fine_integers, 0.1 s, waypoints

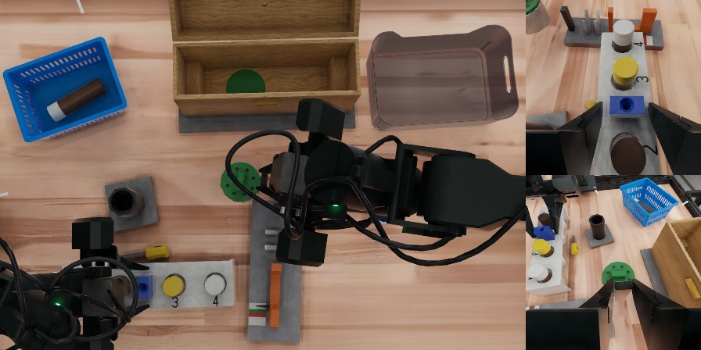R 69 -3 157, 12 72 -69, 99 -16 0, 16. L -67 169 77, 2 -67 -74, -100 -2 -1, 45. Camera 2 1 858, 11 0 -99, 0 -100 0
6930,-291,15692,-18955,-16184,-8218,1622,-6692,16872,7715,18124,-17749,7103,4543

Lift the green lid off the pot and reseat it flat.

6930,-291,15692,-18955,-16246,-8097,0,-5736,16452,11916,18211,-17757,7088,4630
